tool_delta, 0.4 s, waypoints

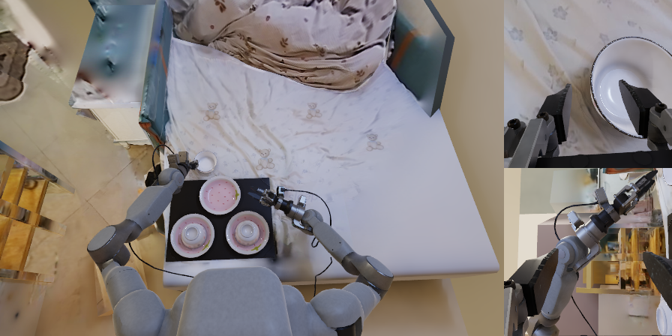R 9 1159 437, -92 -10 39, -11 99 0, 74. L -283 1281 638, 11 77 63, 99 -16 2, 42. Camera 1367, 1 90 43, 100 -1 0

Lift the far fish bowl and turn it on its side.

R501500500500500500501 L489500551500500500501
